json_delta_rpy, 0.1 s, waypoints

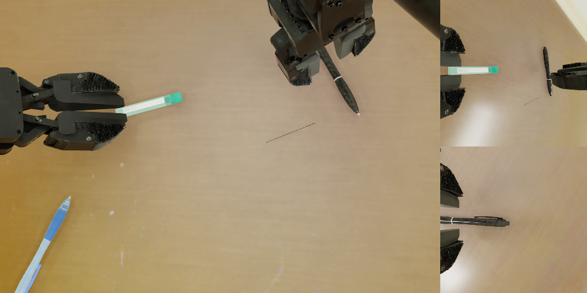R 460 -138 38, 1 0 -100, 57 -82 0, 27. L 396 104 23, 22 -77 -60, -96 -28 0, 10. Camera 156 -196 846, 24 20 -95, 9 -98 -18

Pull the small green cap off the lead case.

{"right": {"position": {"x": -18.7, "y": 21.6, "z": 2.9}, "rotation": {"roll": 0.7, "pitch": -0.5, "yaw": 13.7}, "grip": 0.25}, "left": {"position": {"x": -35.5, "y": -46.0, "z": 8.8}, "rotation": {"roll": -0.4, "pitch": -0.3, "yaw": -3.6}, "grip": 0.06}}
